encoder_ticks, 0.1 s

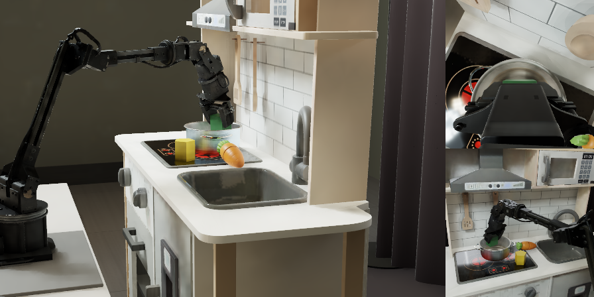R joints 19 24 -26 2 69 -3, 429 153 69, 36 16 -92, 37 -93 -2, 37. Camera -89 -1240 305, 35 92 -20, 94 -35 0
2267,2320,1755,2067,2833,2014,37

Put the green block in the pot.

2272,2343,1784,2061,2793,2019,0
